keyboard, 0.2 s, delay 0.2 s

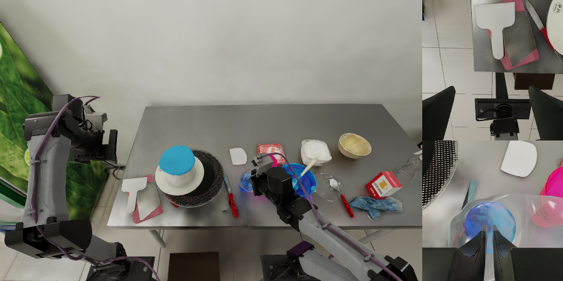R 157 715 407, -37 44 82, 91 0 41, 6. L -371 560 393, -1 91 42, 100 0 2, 87. Camera 867, 0 76 65, 100 0 0

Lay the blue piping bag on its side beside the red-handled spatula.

R> d7 f15 s18 k2 l1 x2
